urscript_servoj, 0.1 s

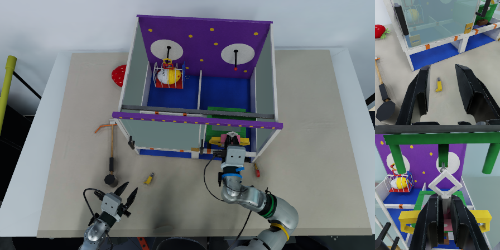R joints -66 -55 31 -34 97 27 -77, 364 -140 261, 99 -9 -11, -9 -100 1, 13. L joints 35 50 57 -53 -68 39 -16, 231 181 169, 83 -49 -27, -51 -86 -1, 31. Camera 75 -10 1044, 39 1 -92, -2 -100 -1
servoj([-1.1461, -0.9666, 0.5476, -0.6017, 1.6910, 0.4711, -1.3413]) # right
rq_move(216) # right
servoj([0.6076, 0.8778, 0.9888, -0.9282, -1.1928, 0.6831, -0.2760]) # left
rq_move(158) # left

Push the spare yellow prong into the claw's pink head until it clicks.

servoj([-1.1583, -0.9668, 0.5399, -0.5841, 1.6762, 0.4671, -1.3376]) # right
rq_move(255) # right
servoj([0.6076, 0.8778, 0.9887, -0.9282, -1.1929, 0.6821, -0.2750]) # left
rq_move(156) # left
